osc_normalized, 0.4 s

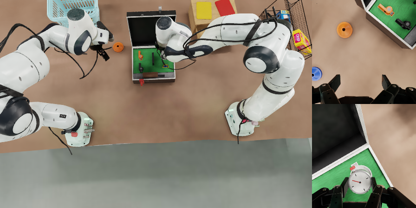R 401 -67 110, 7 -5 -100, -51 -86 0, 52. L 362 309 216, 0 0 -100, -79 -61 0, 89. Camera -156 16 1217, 20 0 -98, -6 -100 -1

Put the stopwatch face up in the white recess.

[0.002, 0.001, -0.069, 0.000, 0.000, 0.000, 0.74, 0.000, 0.000, 0.000, 0.000, 0.000, 0.000, -1.00]
